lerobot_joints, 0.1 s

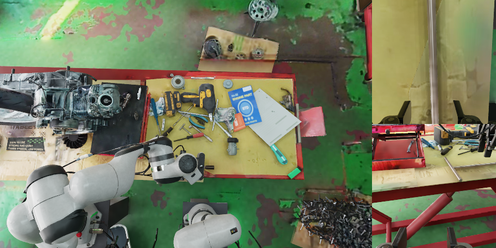R joints 19 -78 107 -122 22 97 110, -85 71 106, 89 -20 -41, -22 -97 0, 47. L joints -37 24 -26 -122 20 136 16, 259 -186 58, 0 9 -100, -100 5 1, 48. Camera 238 -216 1332, 18 1 -98, 3 -100 0
{"right_j1.pos": 18.7, "right_j2.pos": -77.6, "right_j3.pos": 106.7, "right_j4.pos": -121.9, "right_j5.pos": 22.1, "right_j6.pos": 97.1, "right_j7.pos": 109.6, "right_grip.pos": 53, "left_j1.pos": -36.9, "left_j2.pos": 24.2, "left_j3.pos": -26.2, "left_j4.pos": -121.6, "left_j5.pos": 19.6, "left_j6.pos": 136.5, "left_j7.pos": 16.0, "left_grip.pos": 53}

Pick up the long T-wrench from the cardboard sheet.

{"right_j1.pos": 18.7, "right_j2.pos": -77.6, "right_j3.pos": 106.7, "right_j4.pos": -121.9, "right_j5.pos": 22.1, "right_j6.pos": 97.1, "right_j7.pos": 109.6, "right_grip.pos": 53, "left_j1.pos": -38.7, "left_j2.pos": 27.5, "left_j3.pos": -24.5, "left_j4.pos": -120.0, "left_j5.pos": 21.8, "left_j6.pos": 138.2, "left_j7.pos": 12.7, "left_grip.pos": 53}
